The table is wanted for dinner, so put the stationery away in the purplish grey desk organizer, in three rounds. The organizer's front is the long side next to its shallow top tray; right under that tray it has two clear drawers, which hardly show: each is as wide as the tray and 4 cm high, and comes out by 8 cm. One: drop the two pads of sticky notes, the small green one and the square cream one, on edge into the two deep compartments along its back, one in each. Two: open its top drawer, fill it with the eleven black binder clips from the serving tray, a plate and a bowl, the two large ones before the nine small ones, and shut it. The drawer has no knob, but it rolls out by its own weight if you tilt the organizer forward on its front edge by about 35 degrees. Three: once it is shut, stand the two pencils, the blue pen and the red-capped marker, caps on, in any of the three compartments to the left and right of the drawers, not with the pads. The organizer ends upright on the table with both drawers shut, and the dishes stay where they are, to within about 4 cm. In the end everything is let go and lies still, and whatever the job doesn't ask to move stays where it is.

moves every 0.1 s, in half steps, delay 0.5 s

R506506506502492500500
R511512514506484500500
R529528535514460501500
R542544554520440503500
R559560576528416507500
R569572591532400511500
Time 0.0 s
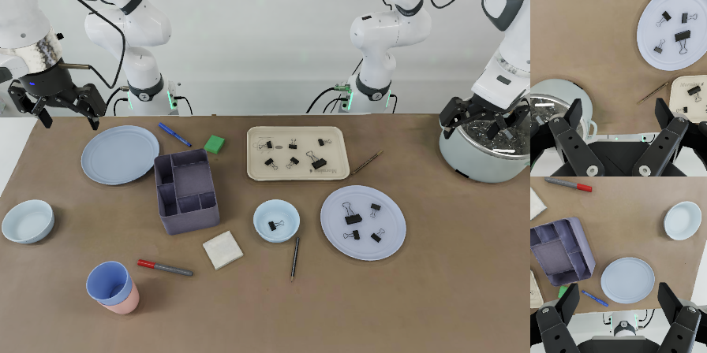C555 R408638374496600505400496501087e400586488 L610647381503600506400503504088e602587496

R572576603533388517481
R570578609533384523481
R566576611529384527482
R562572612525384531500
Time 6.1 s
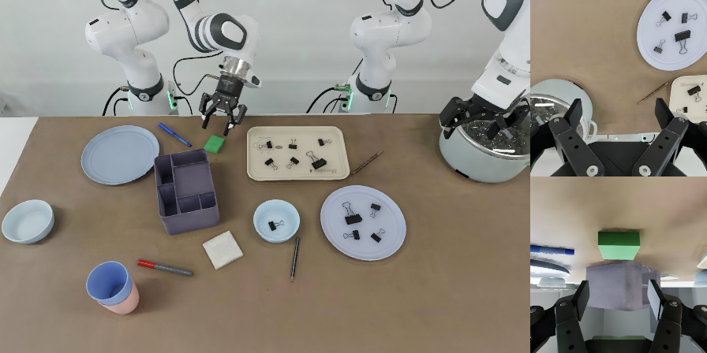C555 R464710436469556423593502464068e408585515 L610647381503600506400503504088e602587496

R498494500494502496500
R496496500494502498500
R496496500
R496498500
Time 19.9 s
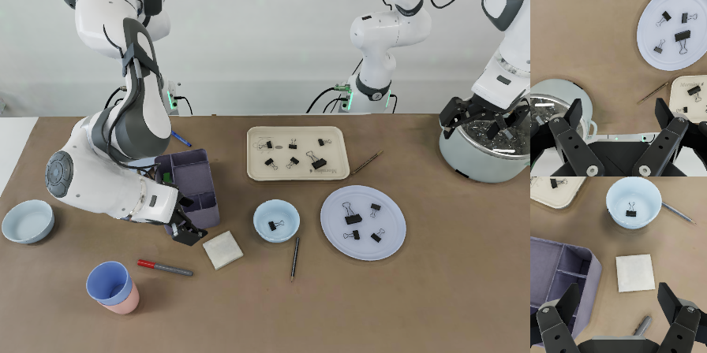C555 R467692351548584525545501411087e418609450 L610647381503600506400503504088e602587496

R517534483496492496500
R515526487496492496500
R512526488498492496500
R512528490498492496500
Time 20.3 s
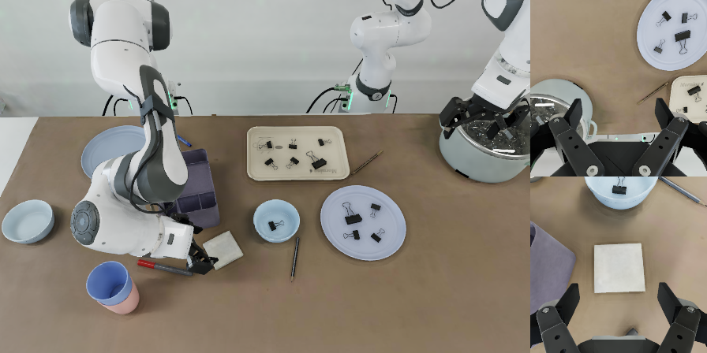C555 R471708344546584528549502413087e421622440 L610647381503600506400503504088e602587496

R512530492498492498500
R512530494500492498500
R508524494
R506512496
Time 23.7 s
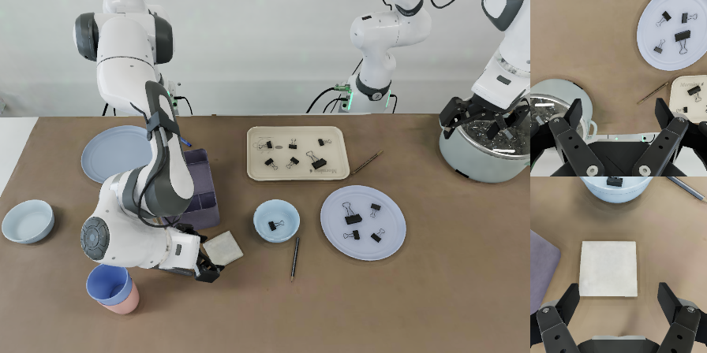C555 R474714342547584529552501415087e422628437 L610647381503600506400503504088e602587496

R496500502
hold
hold
hold
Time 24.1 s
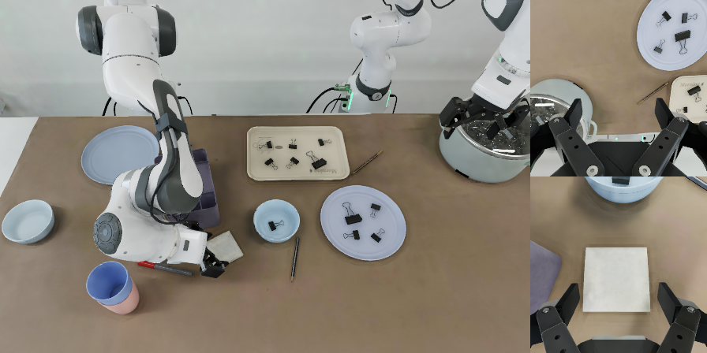C555 R476719346546584529552502414087e423625439 L610647381503600506400503504088e602587496

hold
R500504498
R500506498
R500512498
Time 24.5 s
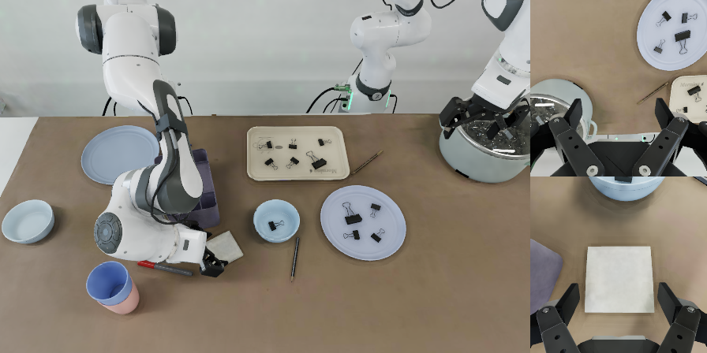C555 R475719347546584529552501415087e423625439 L610647381503600506400503504088e602587496

R500516498
R500520498
R500522496498502500500
R500522494
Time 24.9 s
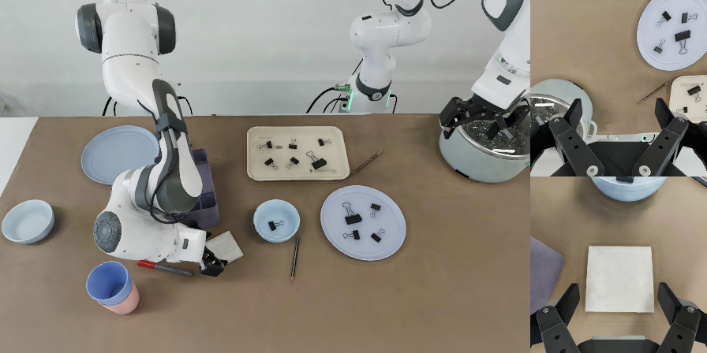C555 R475719347546584529553501415087e423624440 L610647381503600506400503504088e602587496

R500522494
R500522496
R502522494
R502524494
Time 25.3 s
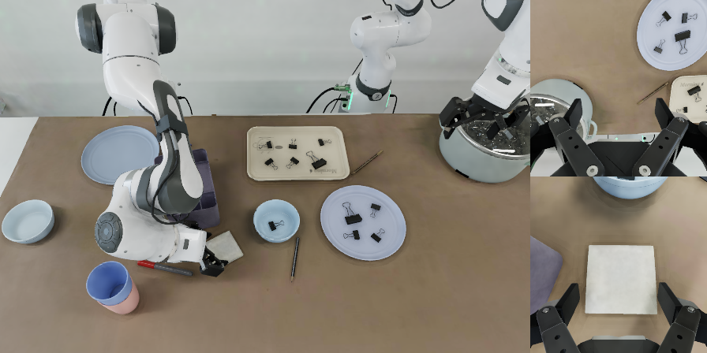C555 R475721347546584529553500415087e423624440 L610647381503600506400503504088e602587496

R500500500
hold
hold
hold
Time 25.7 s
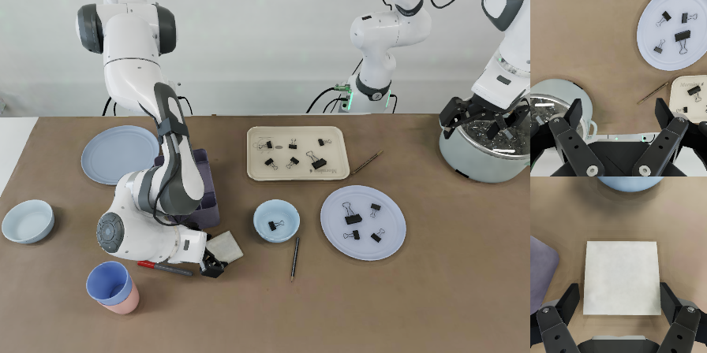C555 R475723347546584528552500415087e424624440 L610647381503600506400503504088e602587496

R498496498
R496492496
R496492496
R496492498
R498496498500500500460
R498498500500500500460
R498498500502500500460
R498500500502500500460
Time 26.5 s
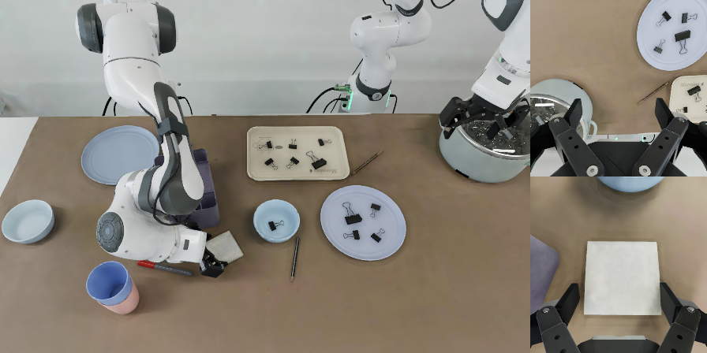C555 R475723347546584528552500415087e423624440 L610647381503600506400503504088e602587496

R498502500502500500460
R500500500502500500460
hold
hold
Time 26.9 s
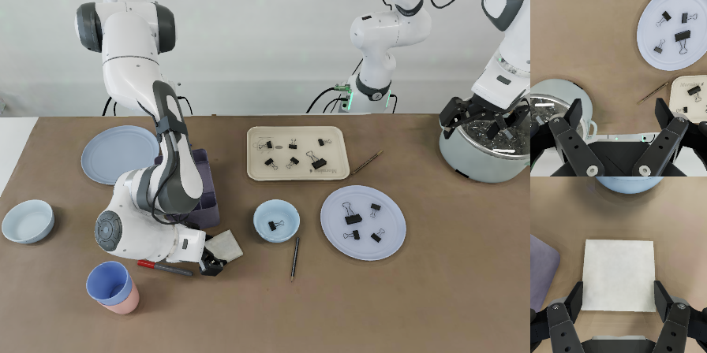C555 R475722347546584527552499415077e423624440 L610647381503600506400503504088e602587496

hold
hold
hold
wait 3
R500500496
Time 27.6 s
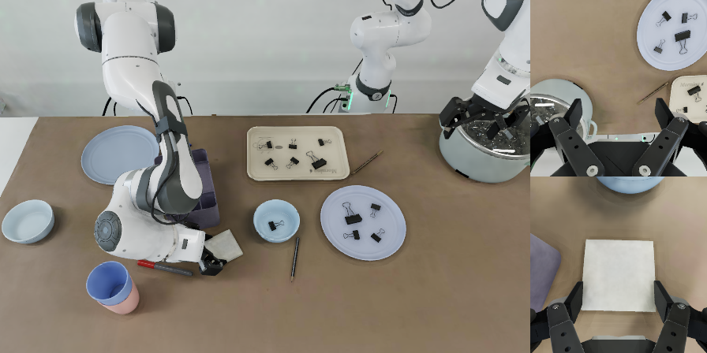C555 R474722347546584528552500415077e423624440 L610647381503600506400503504088e602587496

R500500496
R500502496
R500504496
R500504498
R500504498
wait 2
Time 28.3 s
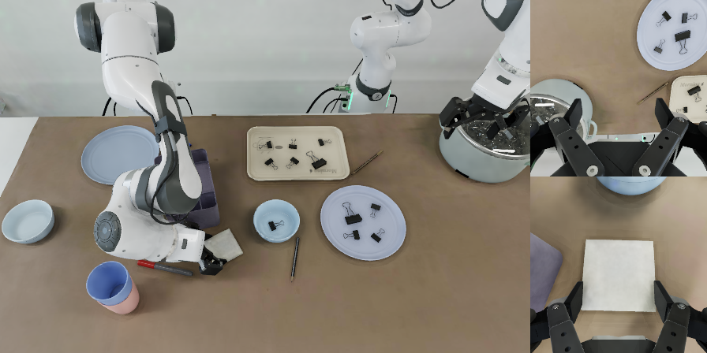C555 R474721348546584528552500415077e423624440 L610647381503600506400503504088e602587496

hold
hold
R500484500
R500466500
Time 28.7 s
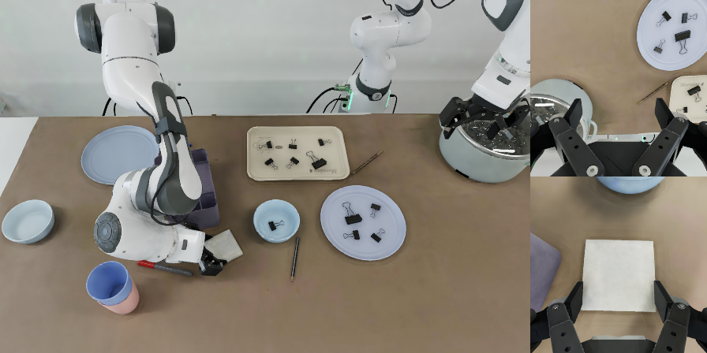C555 R474722347546584528552500415077e423624440 L610647381503600506400503504088e602587496

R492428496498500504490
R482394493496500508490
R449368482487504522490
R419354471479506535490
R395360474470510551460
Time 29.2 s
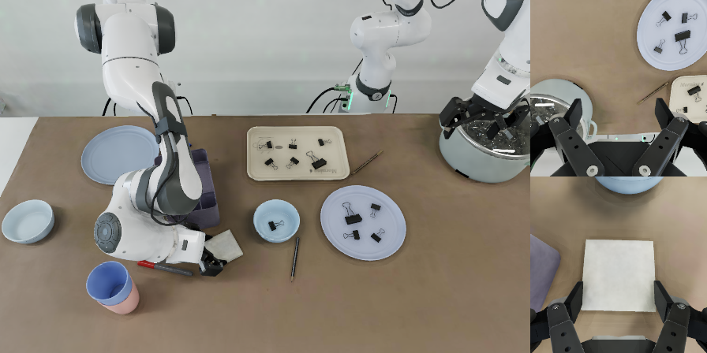C555 R475721347546584528552500414077e423624440 L610647381503600506400503504088e602587496

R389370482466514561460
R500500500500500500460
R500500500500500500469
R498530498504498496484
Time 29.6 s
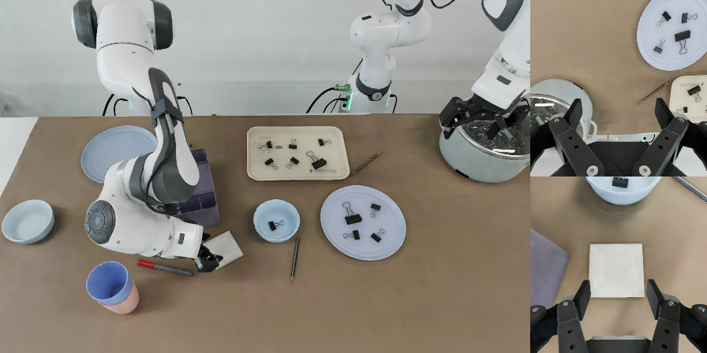C555 R471709343541588525551500414060e422621441 L610647381503600506400503504088e602587496

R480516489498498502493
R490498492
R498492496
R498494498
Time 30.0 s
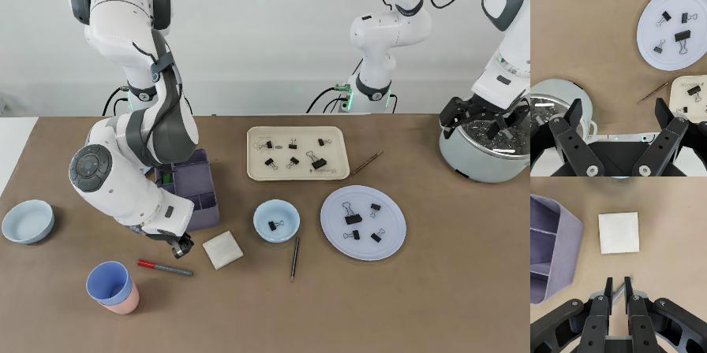C555 R461693340525596514547501412011e422613447 L610647381503600506400503504088e602587496

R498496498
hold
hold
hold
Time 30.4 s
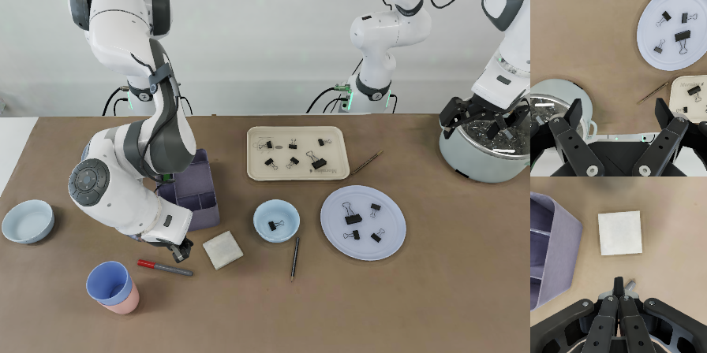C555 R460696339525595516546502411000e421615445 L610647381503600506400503504088e602587496

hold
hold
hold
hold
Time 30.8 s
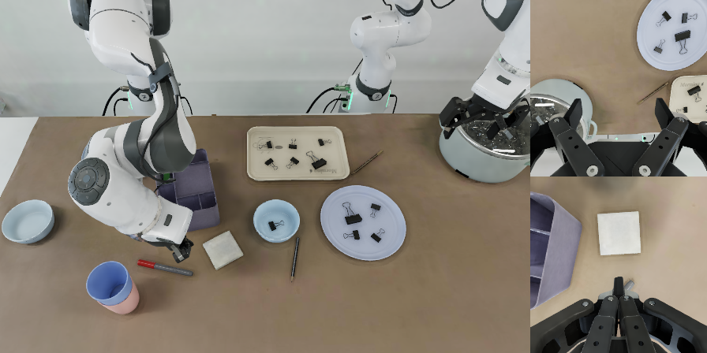C555 R460696339526595515547502412000e421615445 L610647381503600506400503504088e602587496

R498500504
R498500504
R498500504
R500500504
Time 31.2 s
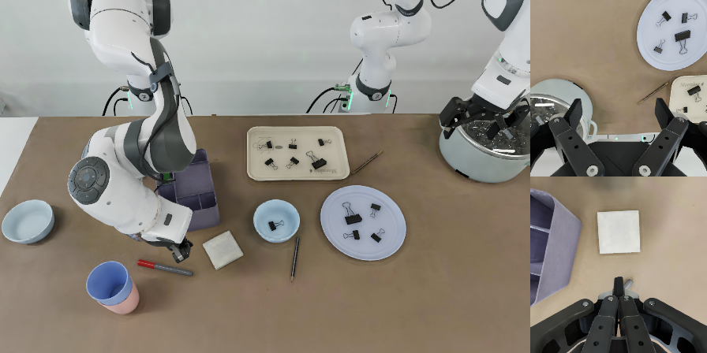C555 R460695338525596515548501412000e421615446 L610647381503600506400503504088e602587496

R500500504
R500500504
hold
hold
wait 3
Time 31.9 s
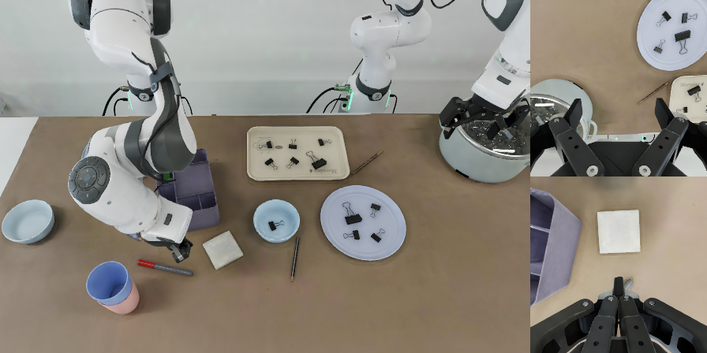C555 R460696338525596515548501412000e422615446 L610647381503600506400503504088e602587496

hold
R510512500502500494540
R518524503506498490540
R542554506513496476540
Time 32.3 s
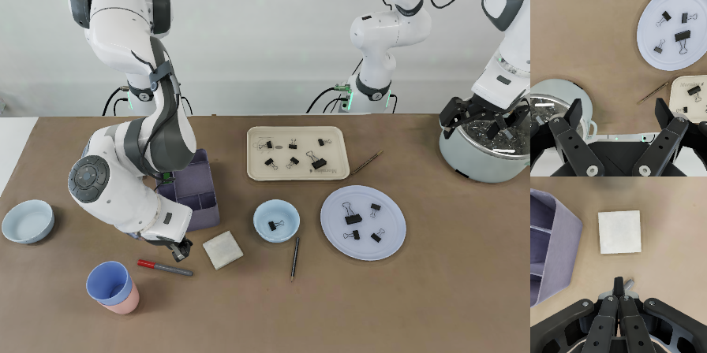C555 R460695339525596515548501412000e422615446 L610647381503600506400503504088e602587496

R564580504517494465540
R570592501522494461540
R564594494521496463540
R553570488517498469534
R543544484513498474520
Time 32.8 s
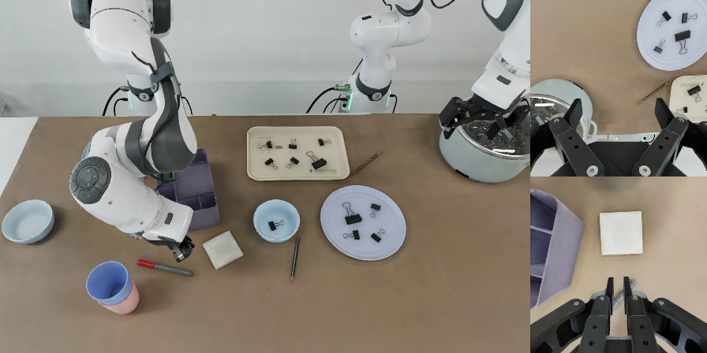C555 R461697340526595516549501413020e421615446 L610647381503600506400503504088e602587496

R529518485509498482507
R521500485507500486500
R517492487504500490500
R514492489504500490500
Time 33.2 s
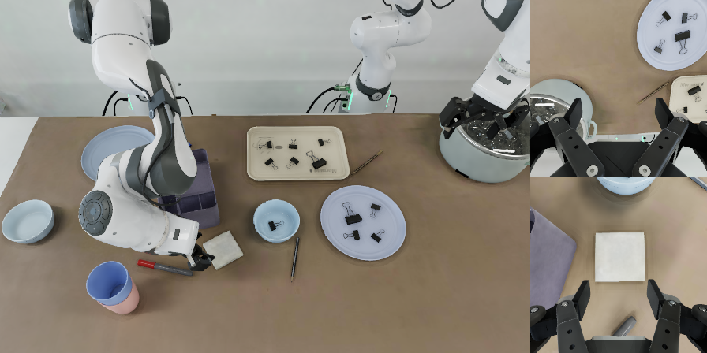C555 R469709343539589525552501414073e421621441 L610647381503600506400503504088e602587496

R512496490504500490500
R512498490504500490500
R508500488504502492500
R507498486
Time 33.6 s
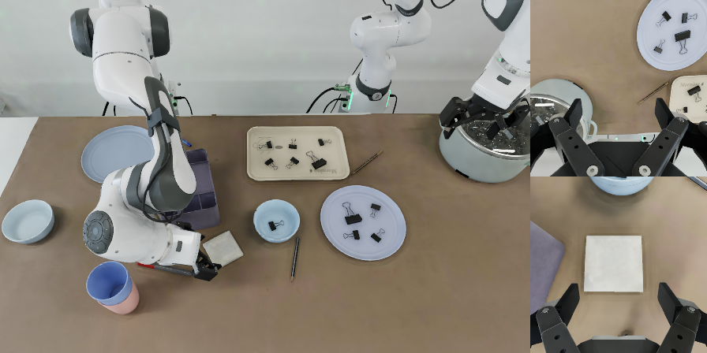C555 R472714342543586528553501415087e420626438 L610647381503600506400503504088e602587496

R506496488
R506494492
R504494498
R502496502
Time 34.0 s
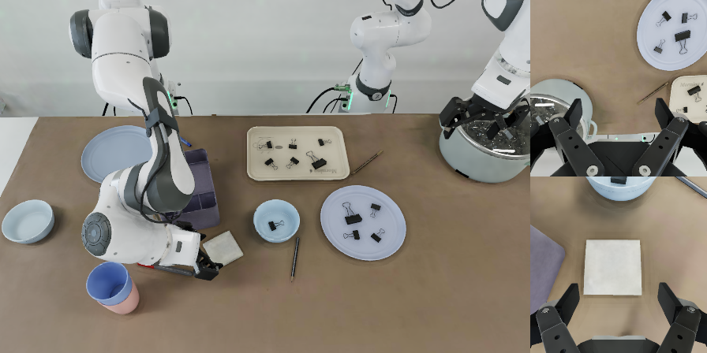C555 R473714343545584529553501415087e420627437 L610647381503600506400503504088e602587496

R500498504
R500498504
R500500504
R500500504
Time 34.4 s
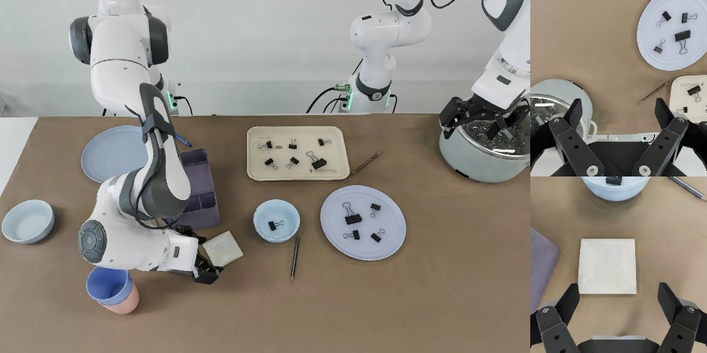C555 R473714341547583529552500415087e419629435 L610647381503600506400503504088e602587496

R500500504
R500500504
R500500504
R500500504
R498500504
R498500504
R496498502
R496498502
R496498502
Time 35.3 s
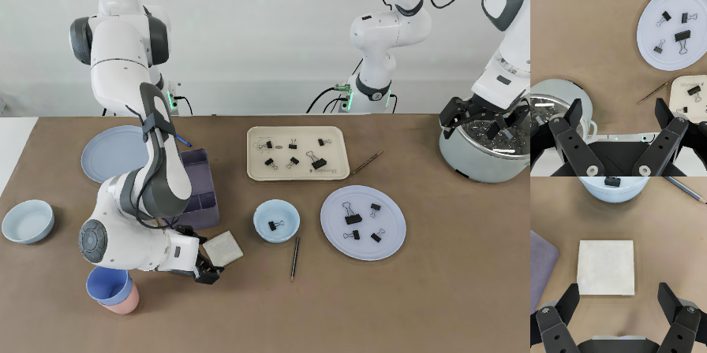C555 R474714341547583529552500415087e419629435 L610647381503600506400503504088e602587496

R496498502
hold
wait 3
R500502496
R500502496
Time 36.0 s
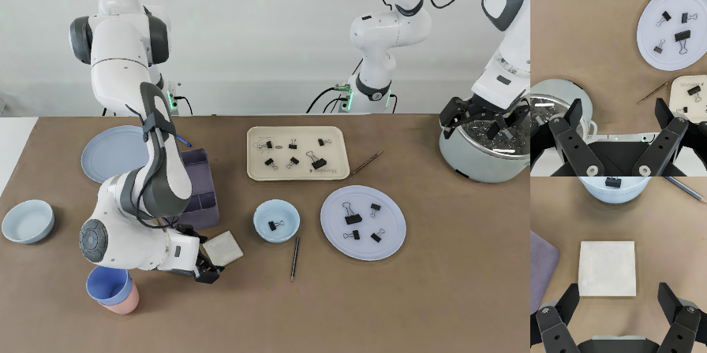C555 R474713341547583530552501415087e419629436 L610647381503600506400503504088e602587496

R502504508
R505504518498498502500
R507516530
R508526540
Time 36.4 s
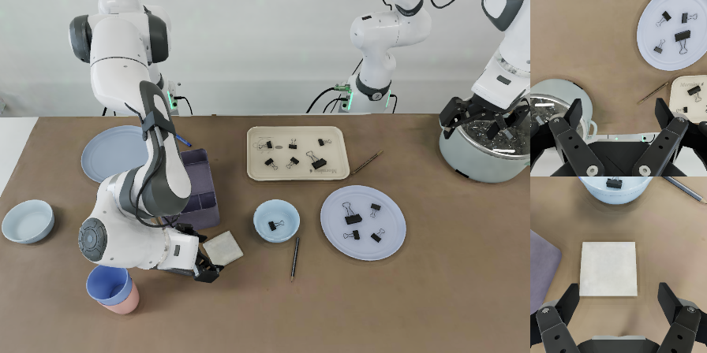C555 R474713341547583530552501414087e419628436 L610647381503600506400503504088e602587496

R503530534
R499528524496496500500
R495518514496496500500
R496508506496496500500
R496500504496494498500
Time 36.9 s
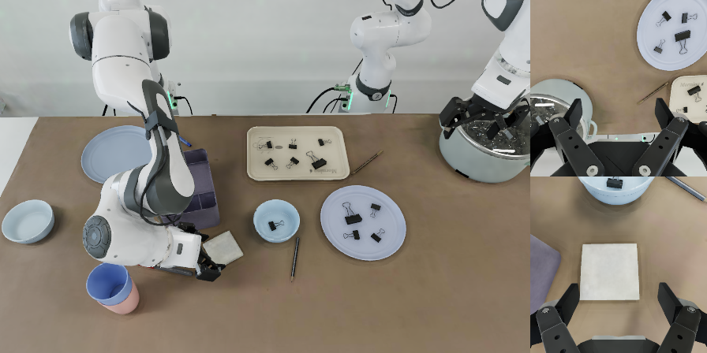C555 R475715343547583529551501414087e420627437 L610647381503600506400503504088e602587496

R498498502496494498500
R498498500496494498500
hold
hold
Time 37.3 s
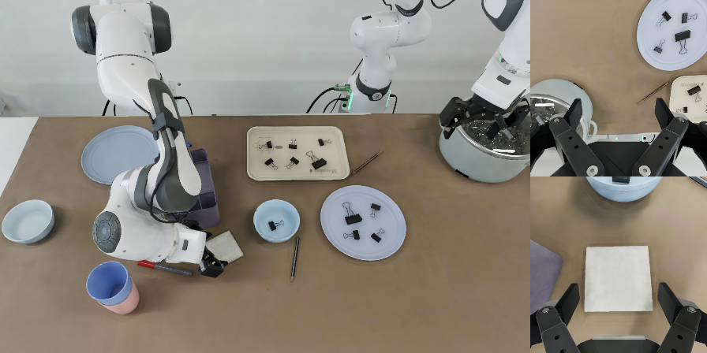C555 R475719347546584529551502414087e421624439 L610647381503600506400503504088e602587496

R498504500
R498506500
R498512500
R500516500
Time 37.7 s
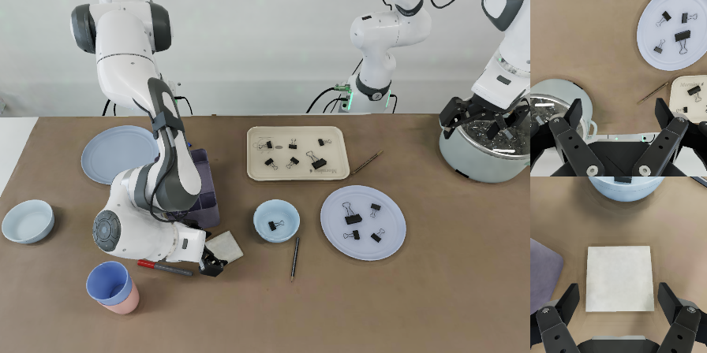C555 R475719347546584528551501414087e421624439 L610647381503600506400503504088e602587496

R500518500
R502520498
R504522496
R504524496
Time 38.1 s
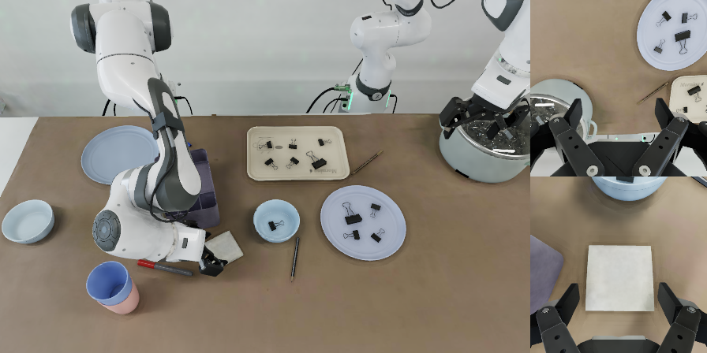C555 R475719347546584528553500415087e421623439 L610647381503600506400503504088e602587496

R506526494
R506528494
R506530492
R506530492
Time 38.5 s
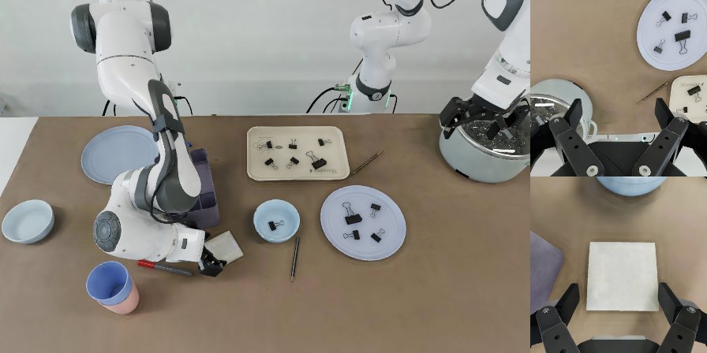C555 R474721347546584528553500415087e421623439 L610647381503600506400503504088e602587496

R506530492
R500500500
hold
hold
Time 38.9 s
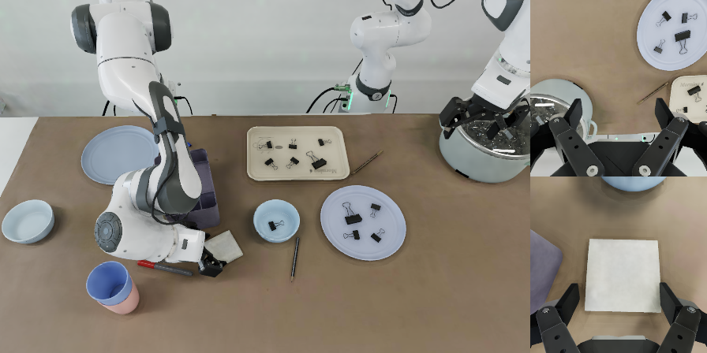C555 R474723348546584528553500415087e421624439 L610647381503600506400503504088e602587496

hold
R498496500
R496492498
R496492498
R498492498
R498494500500500500460
R500496500500500500460
R500496502500500500460
R500502502502500500460
R502502500502500500460
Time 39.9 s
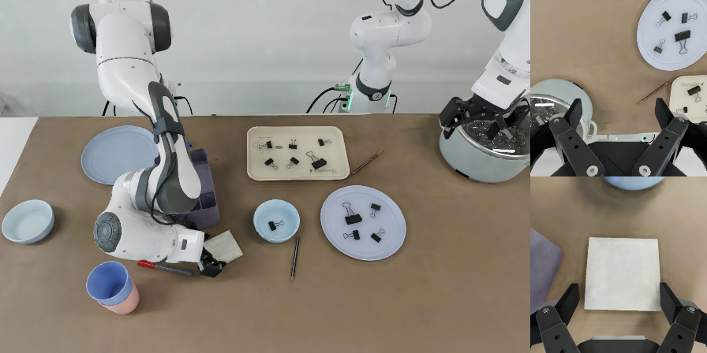C555 R474723347546584528553499415087e421623439 L610647381503600506400503504088e602587496

R500500498500500500460
R500498496
R500498496
R500498496
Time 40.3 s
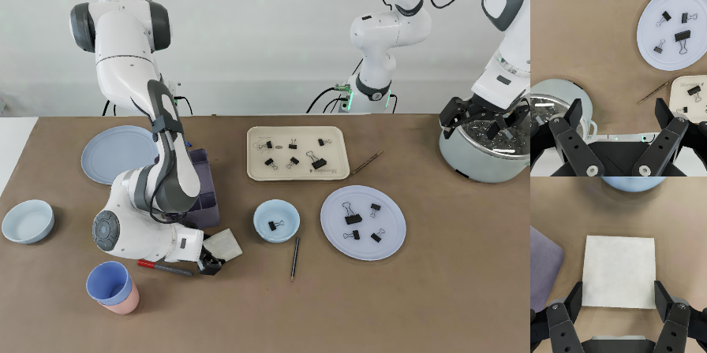C555 R473722348546584528553499415077e421623439 L610647381503600506400503504088e602587496

R502498496
R502498496
hold
hold
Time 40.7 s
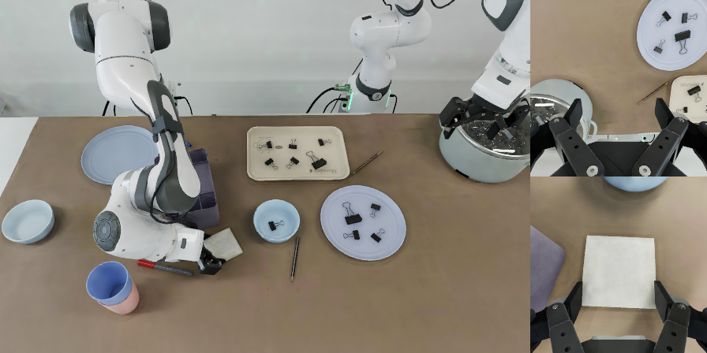C555 R473722348546584528553499415077e420623439 L610647381503600506400503504088e602587496

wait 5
R500486500
R500468500
R496428498
R492390500502502504490
R472354493498504510490
R458334486493504516490
R441328484489506524490
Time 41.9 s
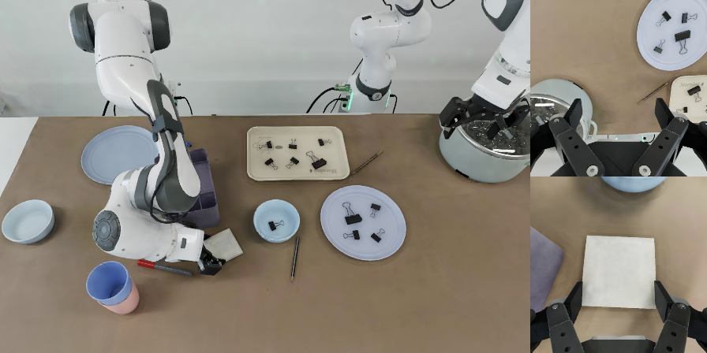C555 R474721347546585527553499415077e420623440 L610647381503600506400503504088e602587496

R431330481487508530490
R421346485480512541490
R414362489476514553490
R418396503472516563490
